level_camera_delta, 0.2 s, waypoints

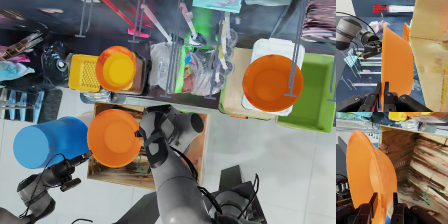R -368 1125 -92, -77 62 -16, 61 78 10, 29. L -603 1124 -185, 86 2 51, -1 100 -2, 8. Camera 1999, -21 98 0, 98 21 0

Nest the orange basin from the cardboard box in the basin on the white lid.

R497500501502501501471 L500500500500500500492
